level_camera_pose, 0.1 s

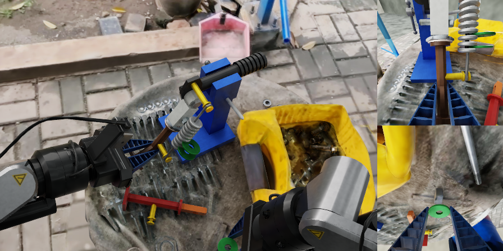R 138 799 202, -33 94 3, -16 -3 -99, 37. L -17 777 389, 82 33 46, 50 -2 -87, 16. Camera 849, 6 87 50, 100 -7 0
R535700300467594503484497401037 L496694347582533546550498413016

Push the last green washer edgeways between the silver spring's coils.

R533687311460592501466487407025 L496694347582534546549498413000
